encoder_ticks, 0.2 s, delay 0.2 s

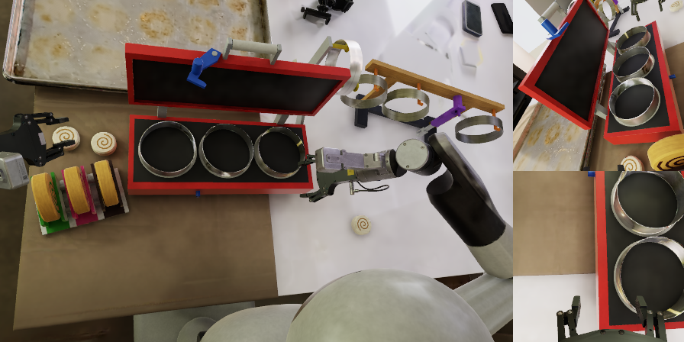R joints 106 73 -92 -116 43 42 66, 358 -161 147, 11 50 -86, 99 -5 10, 69. L joints 18 84 -29 -91 -42 -13 -67, 438 339 211, 49 -74 -47, -80 -17 -57, 34. Camera 153 203 864, 29 -31 -91, -11 -95 29
3254,2875,999,733,2533,2523,2800,69,2247,3000,1721,1011,1572,1897,1285,34

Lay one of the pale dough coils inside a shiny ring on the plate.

3243,2910,1022,710,2520,2523,2808,69,2247,3000,1721,1011,1572,1897,1285,33
